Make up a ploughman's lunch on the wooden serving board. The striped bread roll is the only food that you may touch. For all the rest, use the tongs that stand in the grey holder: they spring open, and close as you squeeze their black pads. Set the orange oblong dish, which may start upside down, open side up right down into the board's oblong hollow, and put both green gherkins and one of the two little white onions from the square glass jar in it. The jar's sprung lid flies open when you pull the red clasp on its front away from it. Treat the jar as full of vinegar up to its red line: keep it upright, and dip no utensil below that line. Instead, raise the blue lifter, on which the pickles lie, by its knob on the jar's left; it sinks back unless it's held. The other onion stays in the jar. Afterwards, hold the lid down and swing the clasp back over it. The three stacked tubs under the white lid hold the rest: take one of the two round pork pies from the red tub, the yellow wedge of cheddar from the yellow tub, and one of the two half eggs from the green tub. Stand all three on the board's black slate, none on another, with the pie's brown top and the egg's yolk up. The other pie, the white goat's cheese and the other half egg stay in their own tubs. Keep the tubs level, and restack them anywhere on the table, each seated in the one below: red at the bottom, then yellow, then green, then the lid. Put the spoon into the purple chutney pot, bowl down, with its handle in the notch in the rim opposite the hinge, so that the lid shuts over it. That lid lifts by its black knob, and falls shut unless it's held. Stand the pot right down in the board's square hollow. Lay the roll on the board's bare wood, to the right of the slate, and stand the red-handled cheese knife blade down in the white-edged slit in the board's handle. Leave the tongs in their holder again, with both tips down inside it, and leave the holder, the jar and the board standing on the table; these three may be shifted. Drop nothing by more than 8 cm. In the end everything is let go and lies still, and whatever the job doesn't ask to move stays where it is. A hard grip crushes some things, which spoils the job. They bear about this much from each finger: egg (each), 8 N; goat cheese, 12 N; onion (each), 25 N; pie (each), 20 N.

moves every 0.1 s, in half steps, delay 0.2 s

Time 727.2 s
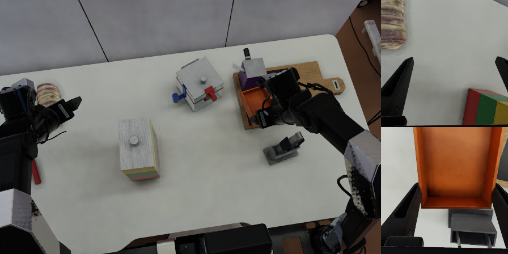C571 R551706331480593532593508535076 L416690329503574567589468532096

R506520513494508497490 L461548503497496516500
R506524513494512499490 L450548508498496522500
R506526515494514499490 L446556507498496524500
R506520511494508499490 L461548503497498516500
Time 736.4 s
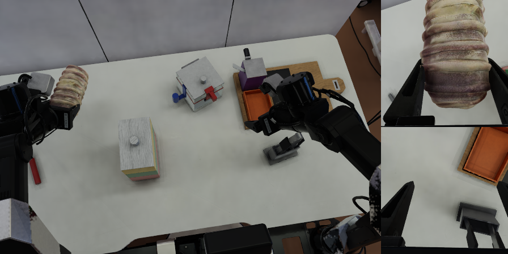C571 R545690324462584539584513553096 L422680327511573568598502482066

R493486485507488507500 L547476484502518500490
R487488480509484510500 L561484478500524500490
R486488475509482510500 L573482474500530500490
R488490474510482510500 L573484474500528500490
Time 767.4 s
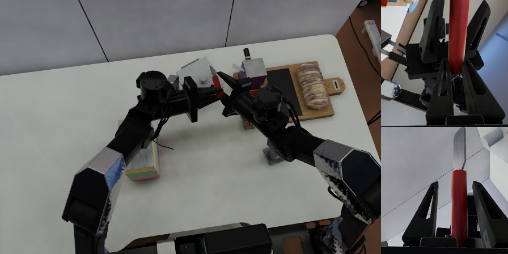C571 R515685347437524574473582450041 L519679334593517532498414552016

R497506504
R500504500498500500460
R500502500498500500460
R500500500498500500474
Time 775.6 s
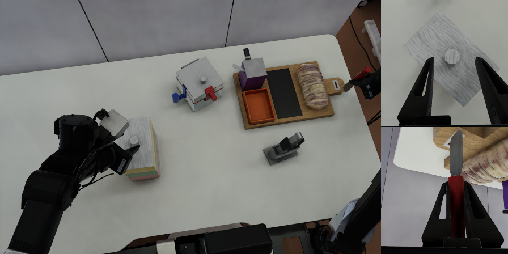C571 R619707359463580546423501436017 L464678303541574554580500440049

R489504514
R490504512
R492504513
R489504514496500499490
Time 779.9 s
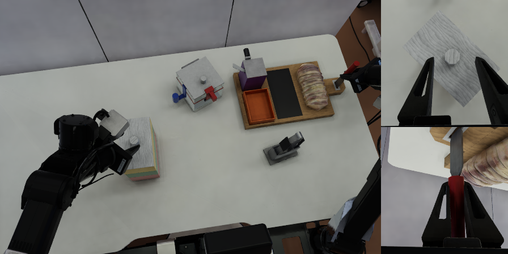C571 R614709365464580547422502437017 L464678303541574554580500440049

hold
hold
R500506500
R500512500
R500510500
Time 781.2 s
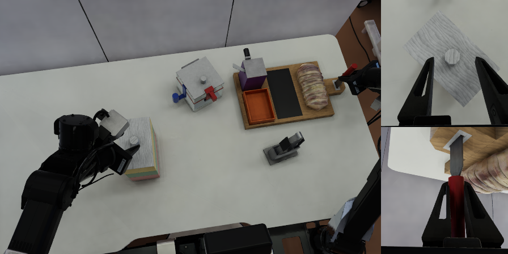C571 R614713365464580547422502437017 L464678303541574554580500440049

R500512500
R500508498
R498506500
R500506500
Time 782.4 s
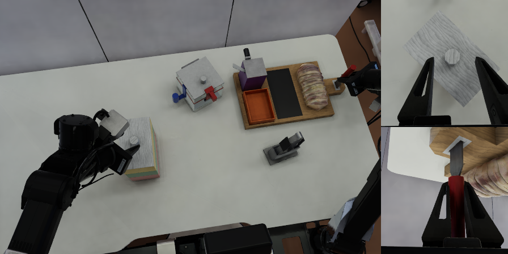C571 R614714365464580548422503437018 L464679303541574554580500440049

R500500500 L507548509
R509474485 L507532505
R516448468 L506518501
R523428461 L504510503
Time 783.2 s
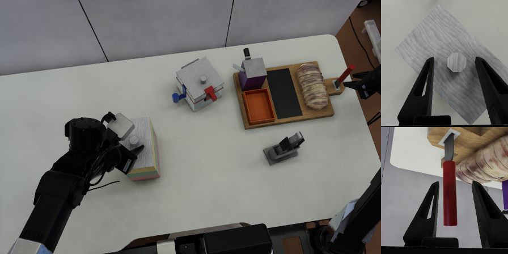C571 R616706359463581546423502436039 L465687305540573554580501440043

R507432497516484480531 L502504502498500500489
R503430496517478474531 L502504500498500500489
R495436491517476472518 L502504500498500500489
R490446488519476473500 L502504500
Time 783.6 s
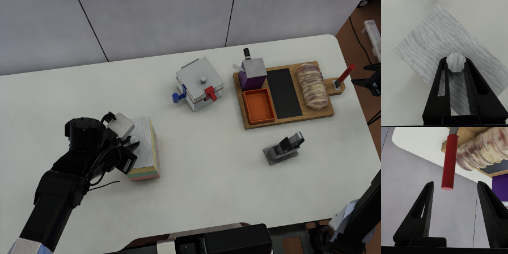C571 R617694357467581548433516427059 L465687305540573554580501440020

R481466479517476474500 L502474500
R476470472516476476500 L502444500
R480474474513484482500 L502440502
R477476470514482480500 L501460504506500499490
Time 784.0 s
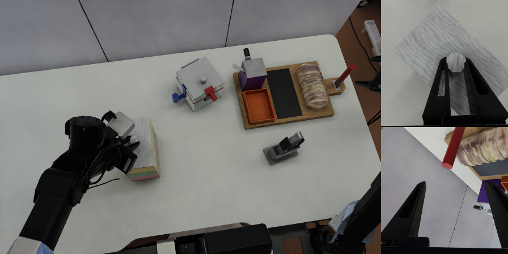C571 R616687355473582551450534420069 L465686305540575552580499440020

R472482465517476474500 L500484500
R465484457517474472500 L498494498
R463480453519474473500 L499494496
R463480453521472473500 L499494496
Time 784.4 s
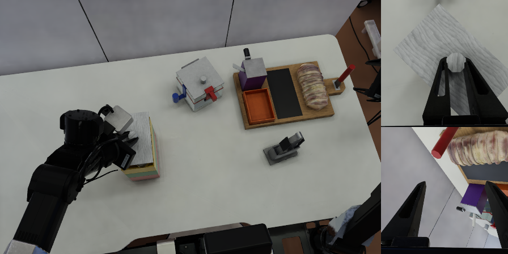C571 R612686350478581554468546417069 L465680306541574554580500439020

R463482453521472473500 L498496498
R463484453519474473500 L500496500
R463482453519474473500 L500496500
R463484453521472473500
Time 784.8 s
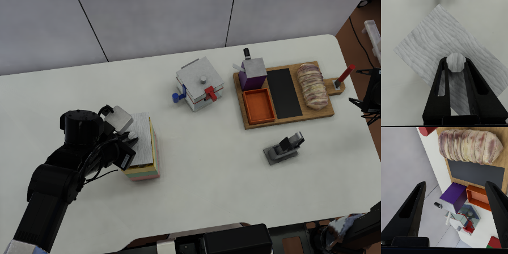C571 R606686343482579559492558419069 L465680305541574553580500439020

R463484453521472473500
R463486453519472473500
R463484455519472473500
R463486455521472473500
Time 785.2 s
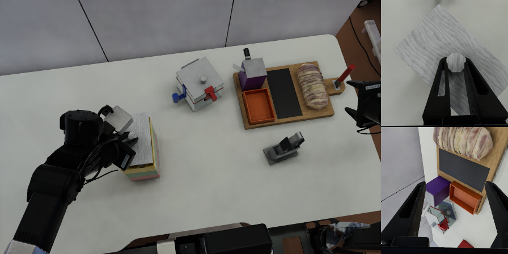C571 R600685335485575564518566427069 L465680305540574553580500439020

R463488455521472473500
R463488453519472473500
R463488453519472473500
R463488455521472475500
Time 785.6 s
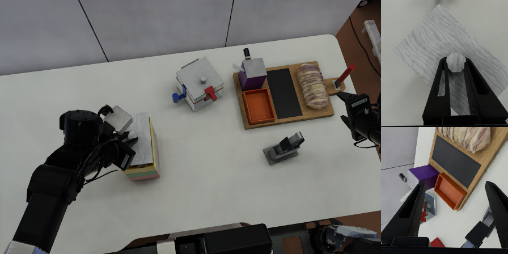C571 R595685328487571569543567440069 L465679305541574554580500440020

R461488455521470475500
R463488455519470475500
R463488455519472475500
R463490455519472475500
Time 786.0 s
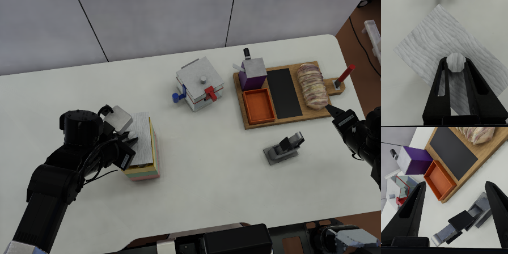C571 R589685321486566574565563456069 L465679305541574554580500440020

R459490452519468475500
R459490452519468475500
R461490455521470475500
R459492454521468475500
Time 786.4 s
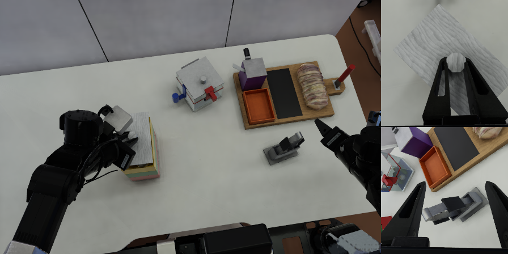C571 R583684314485561578582552475069 L465679305541574554580500439020

R459494454519466475500
R461498455516466476500
R464502459516468476500
R469514466516468476500
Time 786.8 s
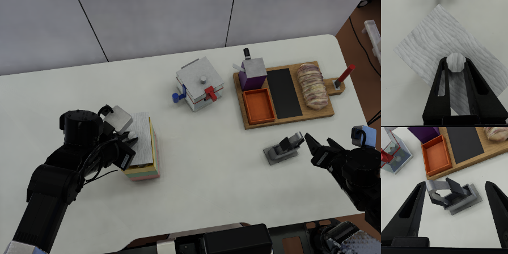C571 R577684306482555581593537496069 L465679305541574554580500439020

R473522471516466476500
R485536479517470474500
R494540489516474476500
R501532494509484485500
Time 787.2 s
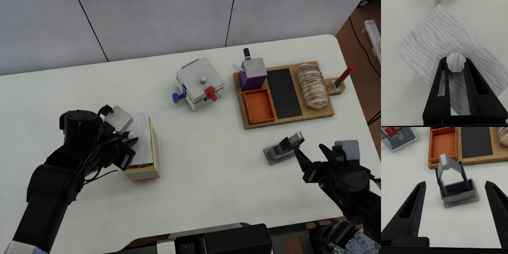C571 R572687301474550582596519519069 L465679305541574554580500439020

R502526500505492493500
R501520506505494495500
R501524506503494492500
R503520509503496494500
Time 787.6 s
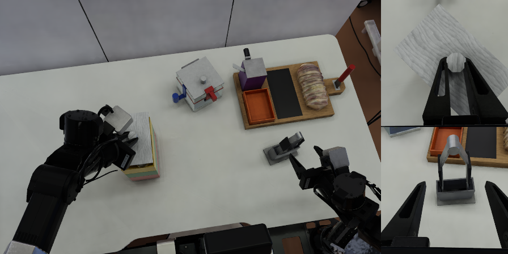C571 R571693301469548582595508531069 L465679305541574554580500439020

R501518508503498494500
R503518507503498494500
R501518506501496494500
R501518506501498494500
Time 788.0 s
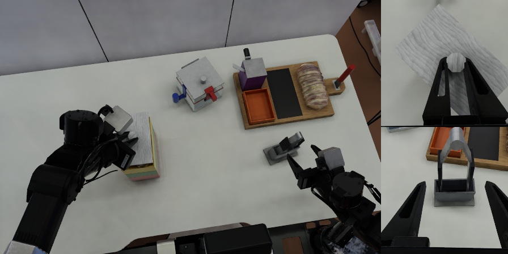C571 R570696302468546583594504534069 L465679305541574554580500439020

R503512505
R502508502
hold
hold
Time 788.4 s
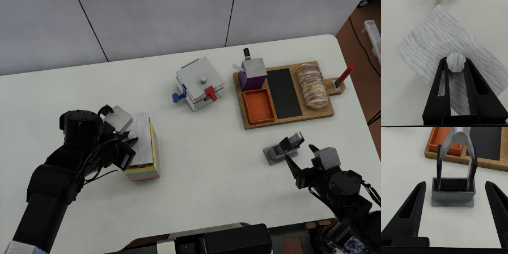C571 R570699303468547582593501536069 L465679305541574554580500439020

hold
hold
L477500478500494500490
L456500458500488500490
L440498447502486500490
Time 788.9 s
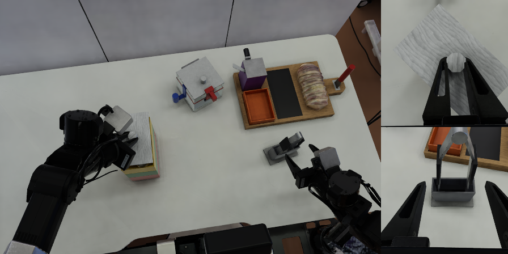C571 R570699303468547582593501536069 L465679305540574554580500440020

L438502447502486500490
L438508447500484500490
L440510447498484500490
L444520450500486498490
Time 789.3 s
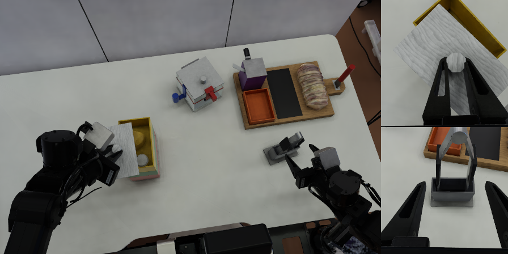C571 R570699303468547582593500536069 L455679296536573558585501447020

L445534452500486498490
L447542454500486500490
L458552462500488500490
L465562470500488500490
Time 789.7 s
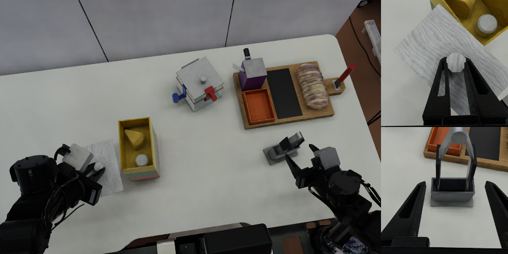C571 R570699303468547582593500536069 L445683286531573561589500454020

L470570473498490500490
L475574478498492500490
L481576482
L483578483498496500490
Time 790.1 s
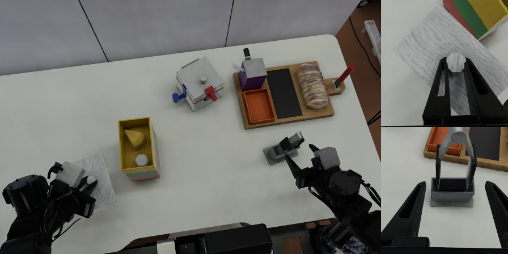C571 R570699303468547582593500536069 L439695281527573563591501459020

R496510510 L483578483498494500490
R493522519498500502500 L485578483
R492532525494500499500 L487578483498496498490
R491538531494500497500 L488582486
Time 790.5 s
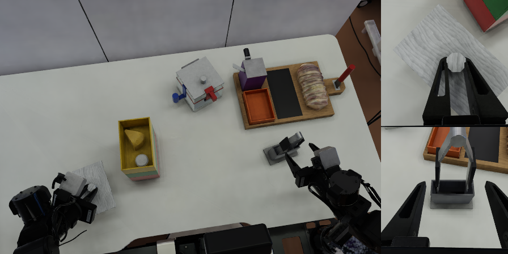C571 R570699304468545583593501536069 L435708278525573564592502462020

R488540534 L492586488
R494536523494500497500 L497562491
R498530514492500497500 L501542492
R499518508 L500526498
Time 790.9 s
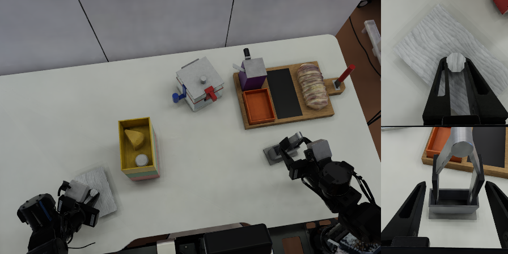C571 R568704309467546583593501536069 L433722277524573564593501463020

R497508506498500500473 L500518498500500500527
R498506502498500500473 L501512496498498498527
R498502500500500500485 L501506496498498500520
L500504498
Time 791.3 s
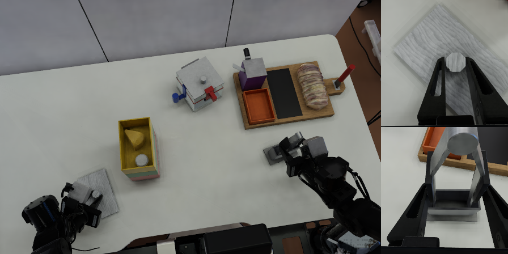C571 R568706311468548582593501536052 L433726277524572565593502463034

L500504498
L500504498
L500504498
R498468500 L497476491
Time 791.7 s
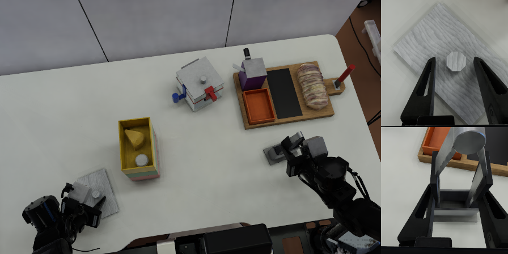C571 R568706311468547582593501536046 L433726277524573565593502464046

R498434500 L494448485
R496404499 L490424488
R495386503509500508500 L487420492
R495420503509498508500 L491450494
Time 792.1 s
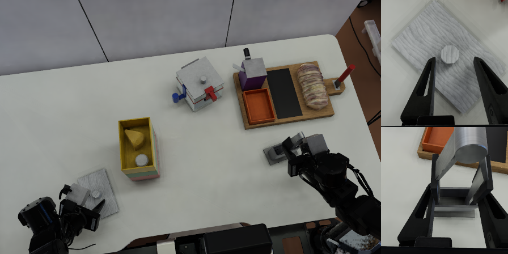C571 R568703311470552580593499536046 L434722274525574562593499463046

R498456502507500505500 L494478501
R500486500 L498496500
R500490500
R498488502
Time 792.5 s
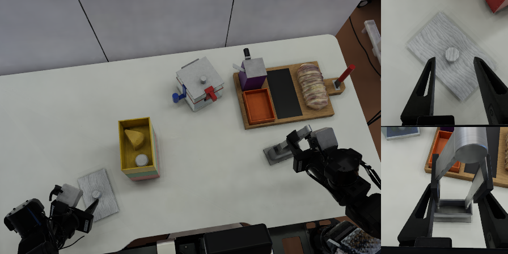C571 R567692311469550581593500536046 L432714273524573564593501464046

R498488502
R500490502
R500494500
hold
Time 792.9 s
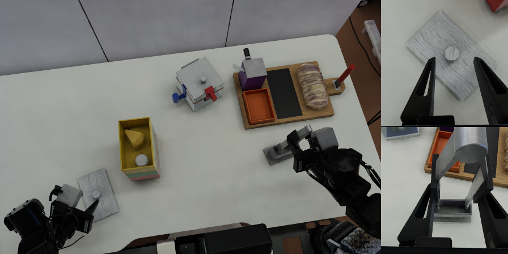C571 R567691311469549581593500536046 L432714273524573564593501464046

hold
hold
hold
L515460507506494499540
L530418513513488498540
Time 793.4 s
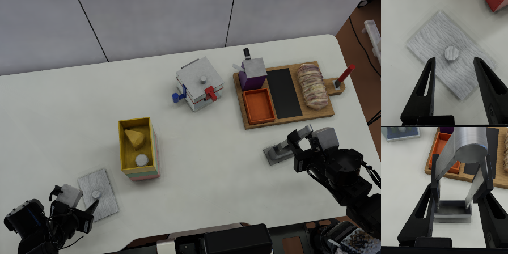C571 R567691311469548582593500536046 L432714273524573564593501464046

L551400523524486502538
L564406527526484500518
L578430528529488499507
L582446530531486497500
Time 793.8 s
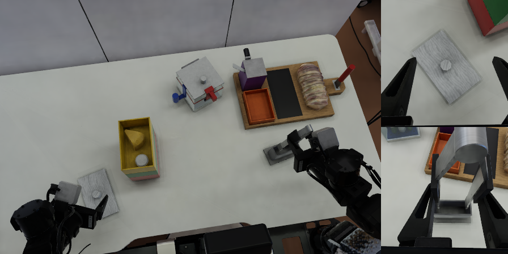C571 R567691311469548582593500536046 L437701275515568572598501478093

L568466520523494498500
L577474521525490496500
L581482522525486496500
L562498515512496500500
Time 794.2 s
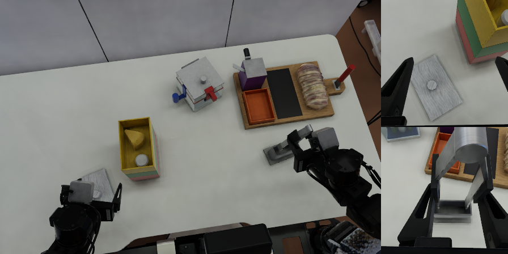C571 R567691311469548582593500536046 L446691280504555583600503493097

L559500512508500501500
L544488514513488498500
L552488515513490498500
L539494511508496501500
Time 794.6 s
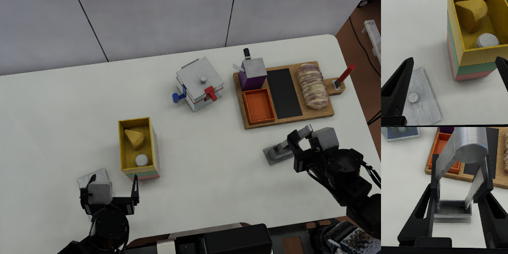C571 R567691311469548582593500536046 L455689283497545589600502502097

L529496511506496501500
L524496514506494499500
L524496514507494497500
L520500512506494499500
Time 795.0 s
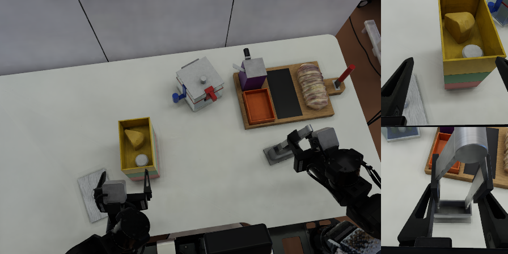C571 R567691311469548582593500536046 L461687286492540591600502508097

L518498511506496499500
L518500511504496499500
L516498511504496499500
L515500509
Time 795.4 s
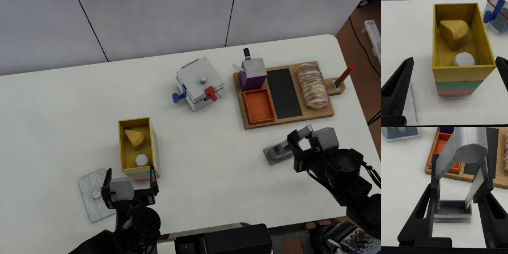C571 R567691311469548582593500536046 L464686288489536593599500512097

L511500504
L506500501
L504500501
L504502501
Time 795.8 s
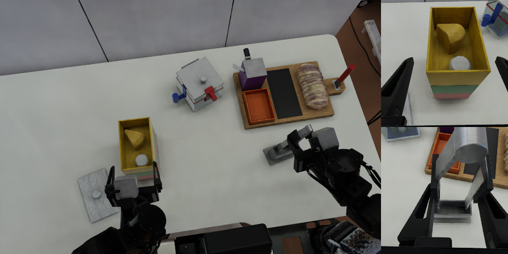C571 R567691311469548582593500536046 L466686289488535593599500513097

hold
hold
hold
hold
hold
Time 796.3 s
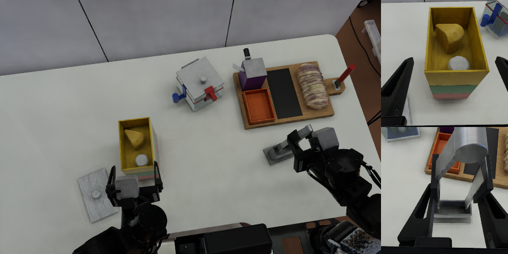C571 R567691311469548582593500536046 L466686289488535593599500513097

L502520511
L504538523
L498554526
L491552527
L491532517
L492520509
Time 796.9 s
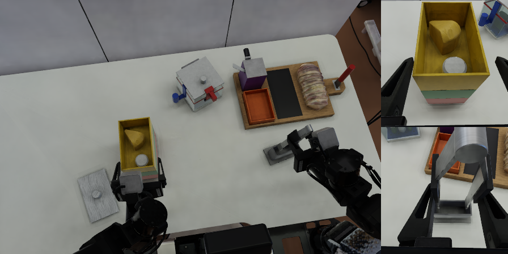C571 R567691311469548582593500536046 L468692293489534594599498512097

L497510506
L497508504500498502463
L498506502500498502463
L498504500500500502476
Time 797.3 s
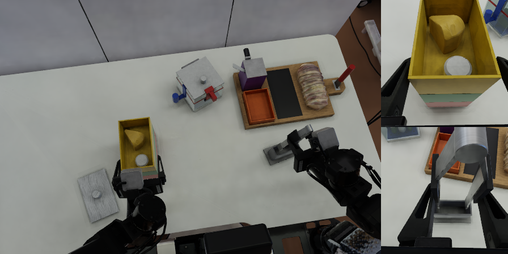C571 R567691311469548582593500536046 L467695295488534593599499513090

L498504500500500502479
L498502500500500502479
L498504500498502502479
L498468500
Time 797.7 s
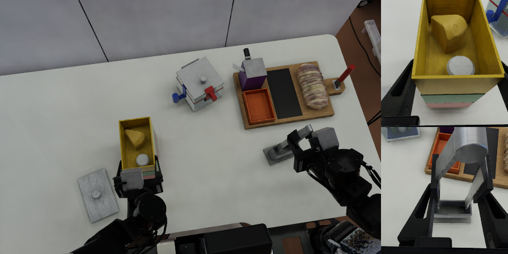C571 R567691311469548582593500536046 L467695295487533593599499514082

L498432500
L498440500
L502456502507498493490
L500484500505498497490
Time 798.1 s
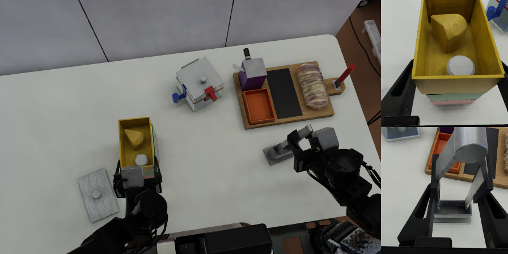C571 R567691311469548582593500536046 L466691295487536592599503512082

L498488502
L500488502
L500488502505498495490
L500488500
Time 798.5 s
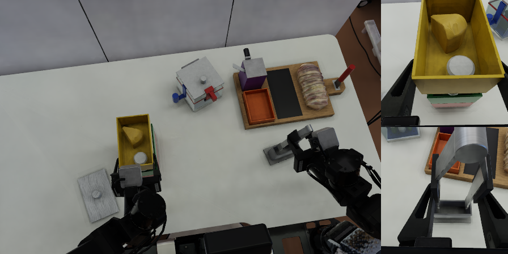C571 R567691311469548582593500536046 L466689295487536593599502513082

L500492500
L500494500
hold
hold
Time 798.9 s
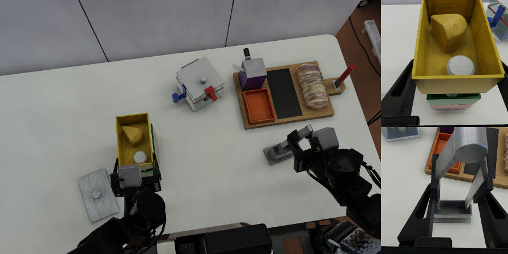C571 R567691311469548582593500536046 L466688295487534593599501514082

hold
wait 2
L529500511500504500490
L557500522498508500490
L568504528498510502490
